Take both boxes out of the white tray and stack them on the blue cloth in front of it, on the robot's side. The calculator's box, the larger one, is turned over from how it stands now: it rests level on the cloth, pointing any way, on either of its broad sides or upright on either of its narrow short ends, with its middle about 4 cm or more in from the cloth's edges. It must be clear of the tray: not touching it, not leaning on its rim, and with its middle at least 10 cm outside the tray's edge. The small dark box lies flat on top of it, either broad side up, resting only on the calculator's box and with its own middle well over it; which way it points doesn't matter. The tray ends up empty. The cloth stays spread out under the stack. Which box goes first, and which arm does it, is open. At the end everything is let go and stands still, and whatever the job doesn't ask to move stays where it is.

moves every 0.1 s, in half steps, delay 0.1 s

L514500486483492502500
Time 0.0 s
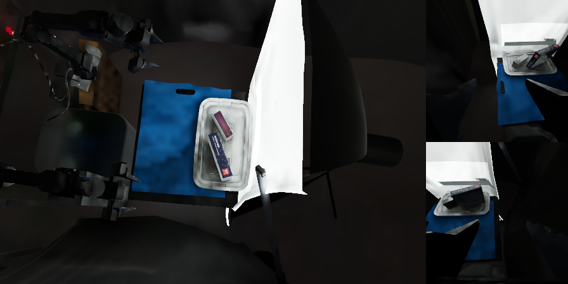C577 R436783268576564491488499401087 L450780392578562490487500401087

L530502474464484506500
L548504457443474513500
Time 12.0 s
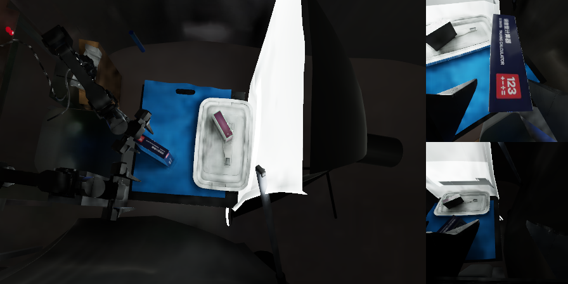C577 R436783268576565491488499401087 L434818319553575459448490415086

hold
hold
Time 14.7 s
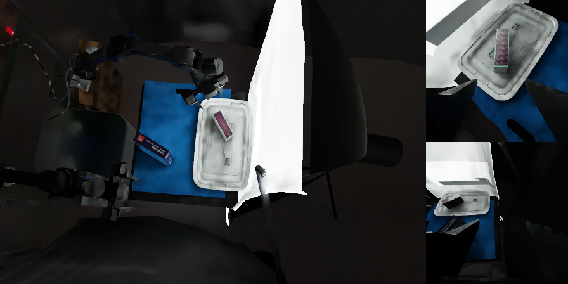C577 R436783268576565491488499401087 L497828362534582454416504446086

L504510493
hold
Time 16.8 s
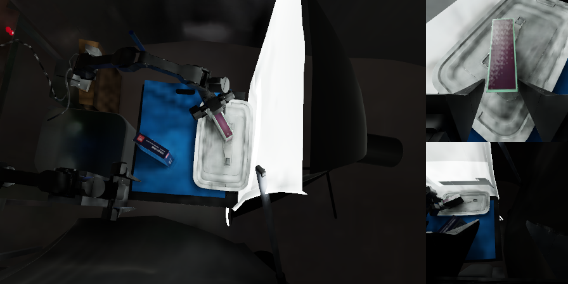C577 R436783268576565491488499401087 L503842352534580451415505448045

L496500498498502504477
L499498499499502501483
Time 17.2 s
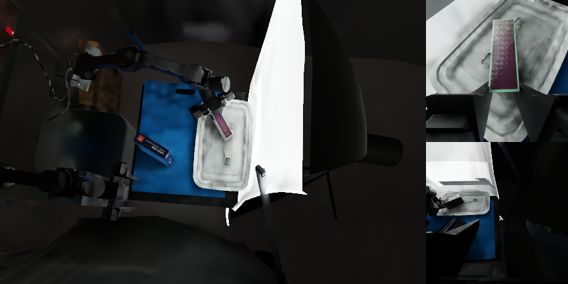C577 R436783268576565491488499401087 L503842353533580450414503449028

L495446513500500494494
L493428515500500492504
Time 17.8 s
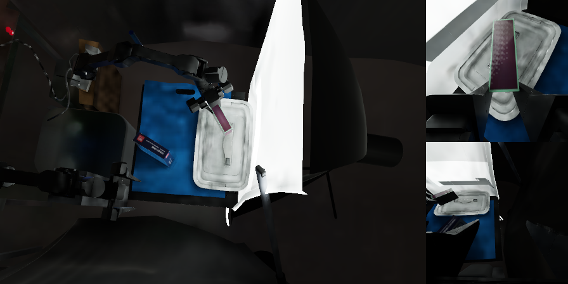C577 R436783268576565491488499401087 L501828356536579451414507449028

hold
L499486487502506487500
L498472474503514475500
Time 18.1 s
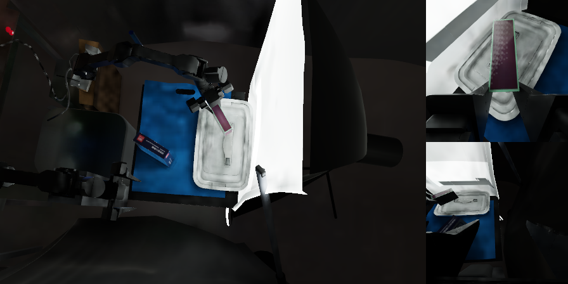C577 R436783268576565491488499401087 L501828355537579451414509450028

L490454460508522459500
L481440451510528449500
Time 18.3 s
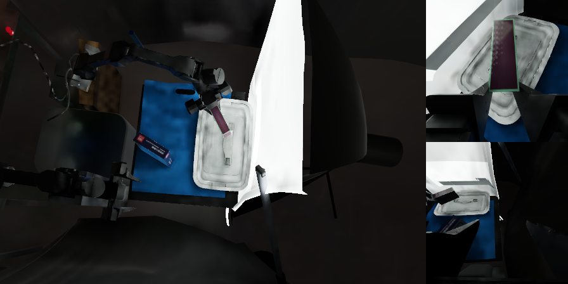C577 R436783268576565491488499401087 L500824351543574449413521457028

L472438450508528445500
L464438451508528445500
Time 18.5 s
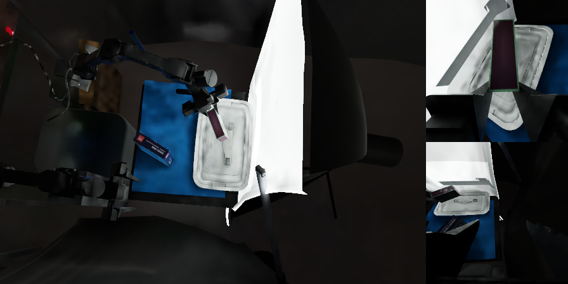C577 R436783268576565491488499401087 L498818346551567446414539467028

L453442454510526444500
L444440456510526444500
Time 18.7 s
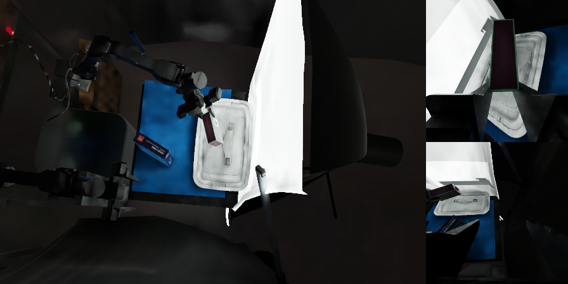C577 R436783268576565491488499401087 L492810340560556442423560479028

L433446459508524442500
L423448463508522442500
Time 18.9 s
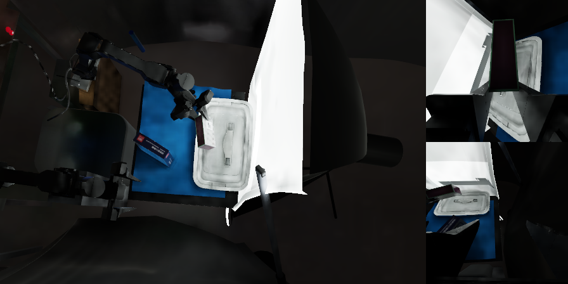C577 R436783268576565491488499401087 L487806337563548439431571485028

L410454467508520442500
L403454468506520442500
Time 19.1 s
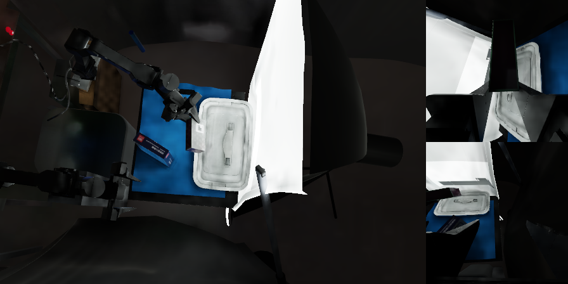C577 R436783268576565491488499401087 L478801333567536435446584492028

L393462472504520444500
L386470473503520445500
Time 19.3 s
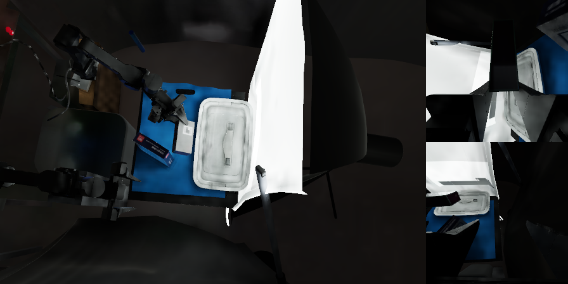C577 R436783268576565491488499401087 L468797330568524430464593496028

L383484479500518448500
L383492482498516449500
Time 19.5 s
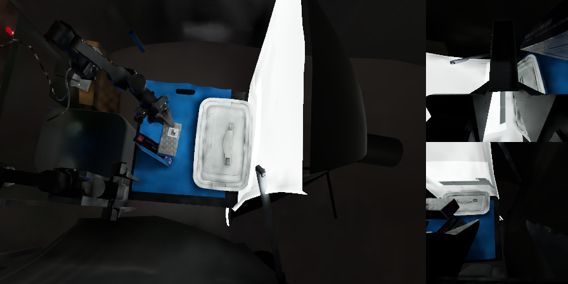C577 R436783268576565491488499401087 L456795328566512426482598499028

L421506478498512463500
L464514476499506476500
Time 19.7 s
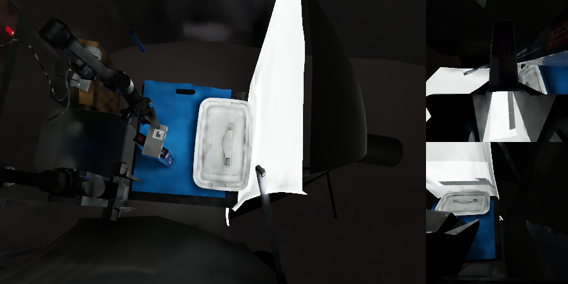C577 R436783268576565491488499401087 L446795325563500422498600499028

L490510487499502490500
L497504497
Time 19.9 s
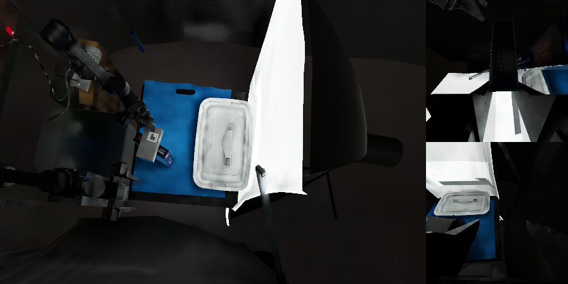C577 R436783268576565491488499401087 L445796324562498422501600498028

hold
hold
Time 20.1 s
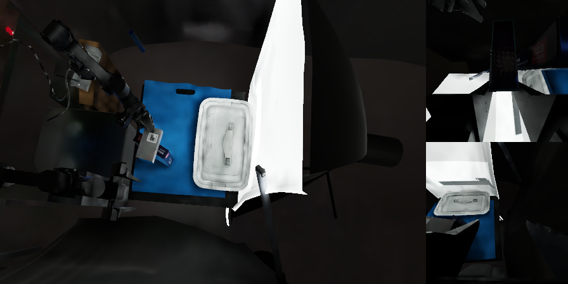C577 R436783268576565491488499401087 L445796324563498422501600498028

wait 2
L500502500
L503506503
L504504504
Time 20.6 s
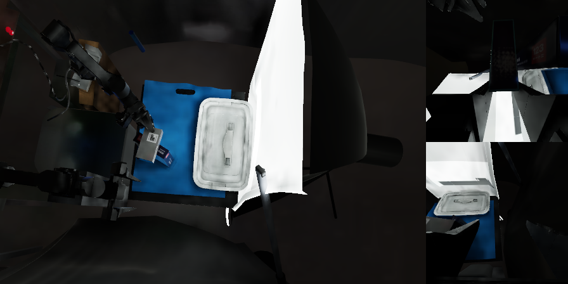C577 R436783268576565491488499401087 L445796324562498422501600498028

L501504504
L500508503
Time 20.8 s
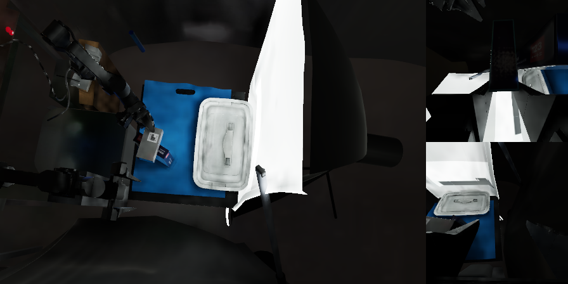C577 R436783268576565491488499401087 L446797325563498422501600498028

L500508500
L500510500
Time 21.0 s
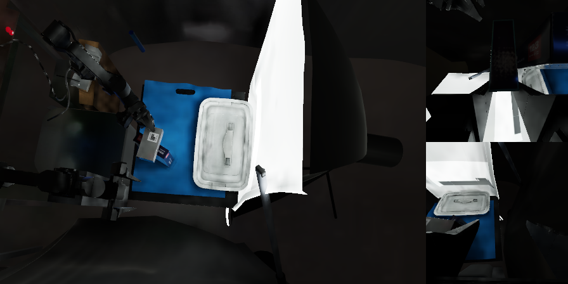C577 R436783268576565491488499401087 L446798325563498422501600498028

L500510500
L501504501
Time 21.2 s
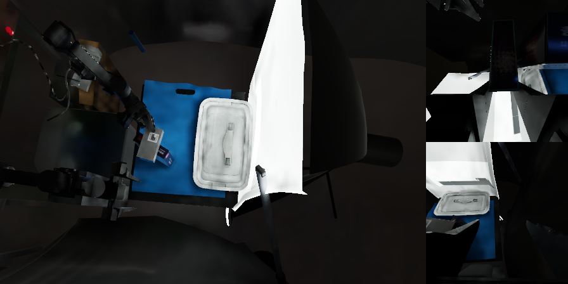C577 R436783268576565491488499401087 L446799325563498422501600498028

L503506500
L500508500
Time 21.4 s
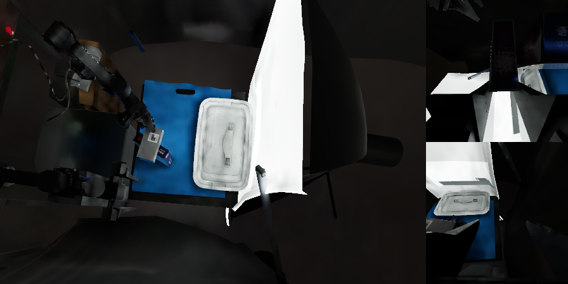C577 R436783268576565491488499401087 L446799325562498422501600498028

L500510500
L500508500
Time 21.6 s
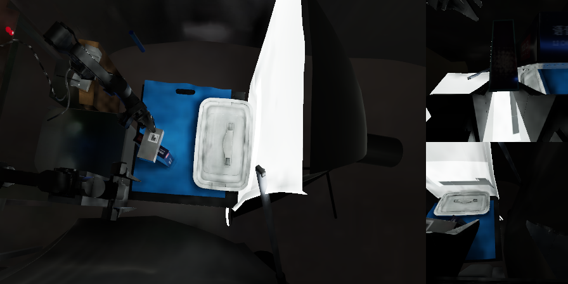C577 R436783268576565491488499401087 L446800325562498422501600498028

L500506500
L500510500
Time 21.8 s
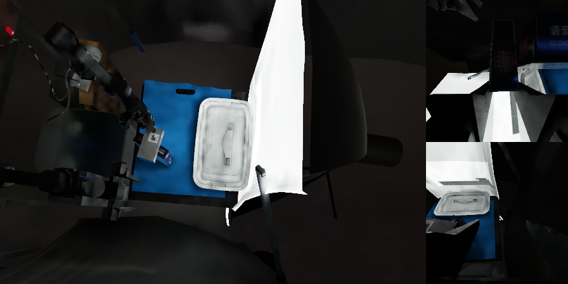C577 R436783268576565491488499401087 L446800325562497422501600498028

L500512500
L501512501
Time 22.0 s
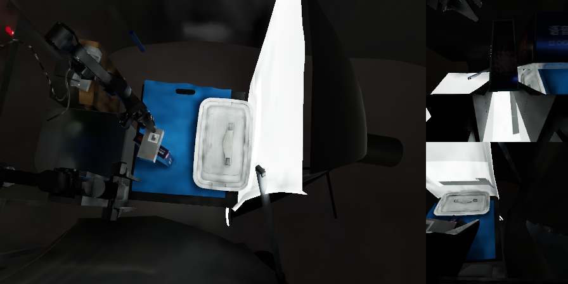C577 R436783268576565491488499401087 L446800325562497422502600497028

L500500500
L500500500
